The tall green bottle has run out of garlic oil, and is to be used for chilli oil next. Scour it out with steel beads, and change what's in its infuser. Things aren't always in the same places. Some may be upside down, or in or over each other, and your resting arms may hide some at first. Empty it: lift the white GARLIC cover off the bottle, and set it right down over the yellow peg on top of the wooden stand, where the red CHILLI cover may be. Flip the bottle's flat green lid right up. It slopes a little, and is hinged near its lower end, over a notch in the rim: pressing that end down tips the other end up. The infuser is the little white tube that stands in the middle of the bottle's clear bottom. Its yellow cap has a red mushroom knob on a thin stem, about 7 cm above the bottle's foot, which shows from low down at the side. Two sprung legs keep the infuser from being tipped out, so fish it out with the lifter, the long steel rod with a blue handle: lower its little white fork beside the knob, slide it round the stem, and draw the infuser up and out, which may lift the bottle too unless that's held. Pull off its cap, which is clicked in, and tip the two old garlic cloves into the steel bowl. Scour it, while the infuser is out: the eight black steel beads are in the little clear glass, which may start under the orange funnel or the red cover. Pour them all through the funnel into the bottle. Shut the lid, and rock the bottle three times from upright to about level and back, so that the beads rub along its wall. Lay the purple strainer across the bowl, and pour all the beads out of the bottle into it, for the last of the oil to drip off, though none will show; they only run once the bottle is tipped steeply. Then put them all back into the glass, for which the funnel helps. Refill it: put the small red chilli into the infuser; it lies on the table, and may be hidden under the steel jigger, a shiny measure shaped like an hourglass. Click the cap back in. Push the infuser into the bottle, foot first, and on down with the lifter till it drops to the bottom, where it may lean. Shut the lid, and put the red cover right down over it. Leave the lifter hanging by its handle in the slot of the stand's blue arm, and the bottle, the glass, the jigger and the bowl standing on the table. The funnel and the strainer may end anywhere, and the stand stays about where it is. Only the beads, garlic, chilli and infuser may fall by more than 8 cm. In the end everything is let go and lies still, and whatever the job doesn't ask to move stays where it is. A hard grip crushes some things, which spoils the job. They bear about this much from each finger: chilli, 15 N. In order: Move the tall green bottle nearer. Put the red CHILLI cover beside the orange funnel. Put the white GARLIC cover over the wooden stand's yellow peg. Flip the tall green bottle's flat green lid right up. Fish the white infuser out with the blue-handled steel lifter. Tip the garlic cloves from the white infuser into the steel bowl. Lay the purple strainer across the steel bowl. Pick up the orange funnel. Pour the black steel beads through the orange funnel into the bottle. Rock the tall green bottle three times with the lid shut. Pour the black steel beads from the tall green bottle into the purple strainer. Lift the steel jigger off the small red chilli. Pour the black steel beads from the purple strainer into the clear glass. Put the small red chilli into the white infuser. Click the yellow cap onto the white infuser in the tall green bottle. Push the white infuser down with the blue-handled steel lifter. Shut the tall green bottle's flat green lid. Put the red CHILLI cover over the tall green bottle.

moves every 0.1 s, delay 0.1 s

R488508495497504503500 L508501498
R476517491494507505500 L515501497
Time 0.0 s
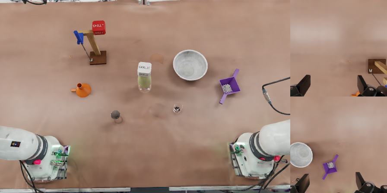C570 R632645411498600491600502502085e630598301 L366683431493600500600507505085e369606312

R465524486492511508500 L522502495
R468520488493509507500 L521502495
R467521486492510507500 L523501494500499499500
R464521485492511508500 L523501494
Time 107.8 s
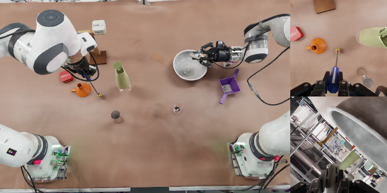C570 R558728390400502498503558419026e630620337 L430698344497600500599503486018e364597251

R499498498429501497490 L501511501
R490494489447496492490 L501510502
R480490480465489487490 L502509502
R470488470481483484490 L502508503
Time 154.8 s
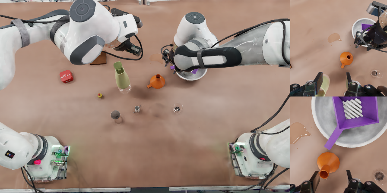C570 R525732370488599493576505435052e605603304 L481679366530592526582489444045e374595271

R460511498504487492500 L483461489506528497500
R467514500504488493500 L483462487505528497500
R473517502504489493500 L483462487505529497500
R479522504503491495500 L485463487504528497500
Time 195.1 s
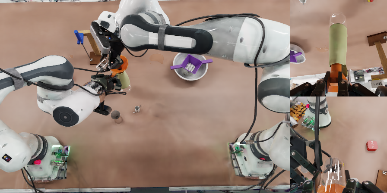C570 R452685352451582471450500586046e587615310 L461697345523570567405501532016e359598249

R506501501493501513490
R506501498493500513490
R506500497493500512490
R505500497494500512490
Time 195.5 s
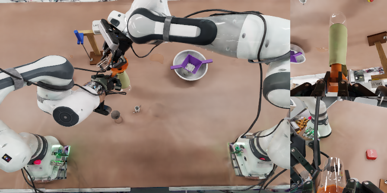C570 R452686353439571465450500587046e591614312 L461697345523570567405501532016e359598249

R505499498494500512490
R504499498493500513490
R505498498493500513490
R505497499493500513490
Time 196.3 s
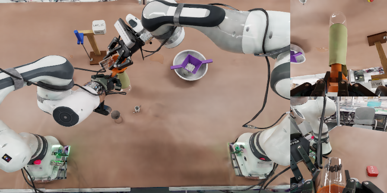C570 R454686354422547458452500588046e596613316 L461697345523570567405501532016e359598249

R504495499492498514490
R503496500491498514490
R502496501491498514490
R502496501491498515490
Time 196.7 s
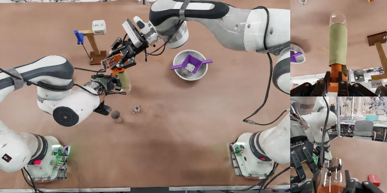C570 R456685354417532455452500588046e598614319 L461697345523570567405501532016e359598249

R502495501491498515490
R502495501491498515490
R502494501491498516490
R502494502491498516490
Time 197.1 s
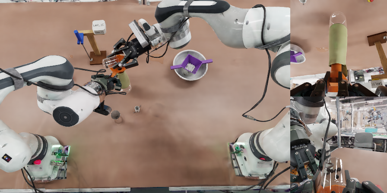C570 R458684355414517452452500588046e600616324 L461697345523570567405501532016e359598249

R501495501493498512490
R500496501495498507490
R498496499497498504490
R496494498498498503490
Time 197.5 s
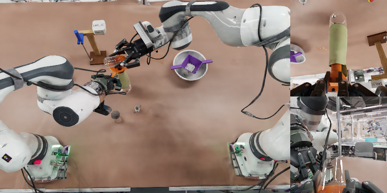C570 R459685355413508452451500587046e601619327 L461697345523570567405501532016e359598249

R496494498499498503490
R497494499499499502490
R497496501
R498497502
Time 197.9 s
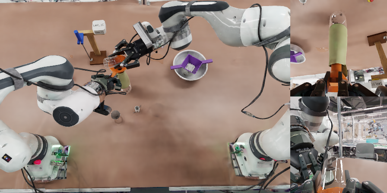C570 R459684354413506451451500587046e601619327 L461697345523570567405501532016e359598249

R498499502
R498500502
R499501501
hold
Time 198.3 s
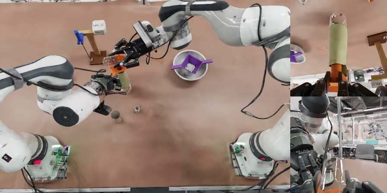C570 R458683355413505451451500587046e601619328 L461697345523570567405501532016e359598249

hold
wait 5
R498501499503500494490
R497503498507500488490
R495505497510500481490
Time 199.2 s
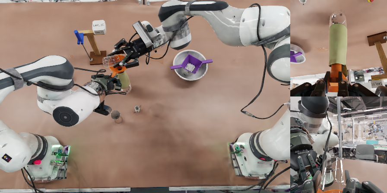C570 R458683355413507451451500587046e600619327 L461697345523570567405501532016e359598249

R494505494512500477490
R494502493513500475490
R496502494514500475490
R498503497514501476490
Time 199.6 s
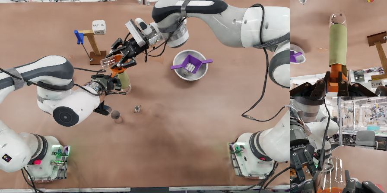C570 R455685353418530452449500586046e598616322 L460697345523570567405501532016e359598249

R499504499513501476490
R500504501513502477490
R499504502513502477490
R504481502511503481490
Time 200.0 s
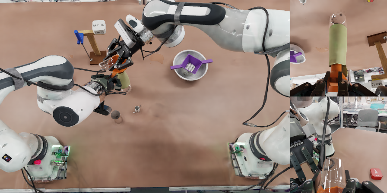C570 R454686352427553456449501586046e596613316 L461697345523570567405501532016e359598249

R508458501508503484490
R520455497508506482490
R532462493508507478490
R543477487508508475490
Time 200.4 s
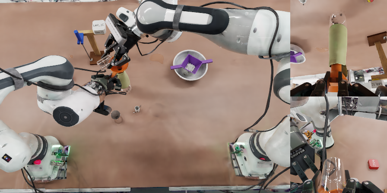C570 R456676351436567462452503588046e596609310 L461697345523570567405501532016e359598249

R549487482508508474490
R543496485507507479490
R547501485507507481490
R550504485507507481490
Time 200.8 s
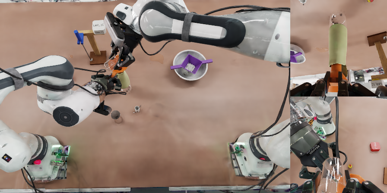C570 R466672346450581470457508590046e600604302 L461697345523570567405501532016e359598249

R551505486507507481490
R554505484507508481490
R555506482507508481490
R558508481508508481490
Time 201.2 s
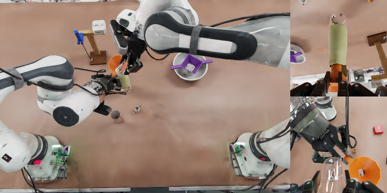C570 R477675341464590476463511592046e605601296 L461697345523570567405501532016e359598249

R546506487507506486490
R545508488507506487490
R547511488506506486490
R552515486507507484490
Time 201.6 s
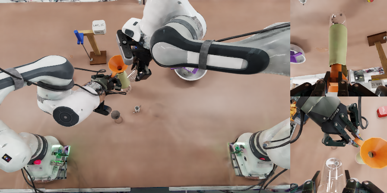C570 R488678336476595481469511594046e609598290 L461697345523570567405501532016e359598249

R544511488506506487490
R544513487507506487490
R545516486507505487490
R548520485508506485490
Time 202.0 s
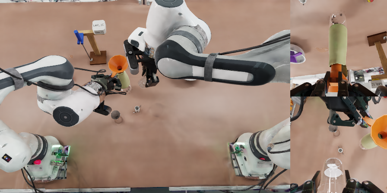C570 R499684332488598484474512596046e612597287 L461697345523570567405501532016e359598249

R541516488507505488490
R540518488507505488490
R541521489507505488490
R544525489507505487490
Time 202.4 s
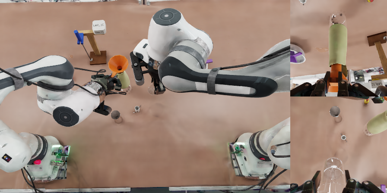C570 R508691328500599488478512597046e614596284 L461697345523570567405501532016e359598249

R537520491507505489490
R536522491507505489490
R535525492508505489490
R537529491508505488490
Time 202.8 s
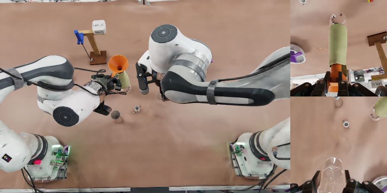C570 R517700324511599491483511598046e614596282 L461697345523570567405501532016e359598249

R531524493507504490490
R528526494507503490490
R526530496507503490490
R526536496507504489490
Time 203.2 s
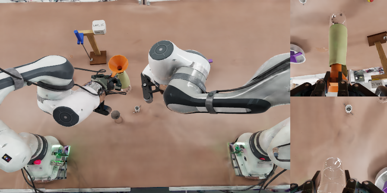C570 R525708321521597494487509599046e613596282 L461697345523570567405501532016e359598249

R520532497506503492490
R517536498506503492490
R515538500506503492490
R516543499507503491490
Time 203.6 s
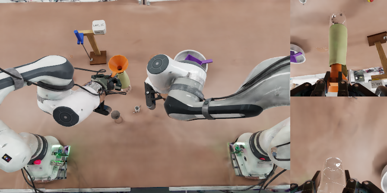C570 R531719318531595495491508599046e610597285 L461697345523570567405501532016e359598249

R512536500506502493490
R511538500506502493490
R510539500506502492490
R511543500506503492490
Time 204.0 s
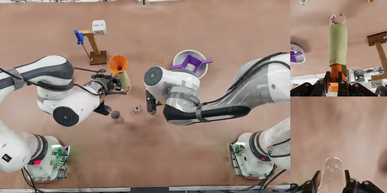C570 R535730317538592497494506600046e604600290 L461697345523570567405501532016e359598249

R508537500505502493490
R506540501505501495490
R505540503505501495490
R504539504505501496490
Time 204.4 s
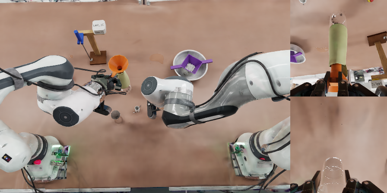C570 R538742315545590498496504600046e598603296 L461697345523570567405501532016e359598249

R503532505505501497490
R500528507504500498490
R498523508504500499490
R497520508505500500490
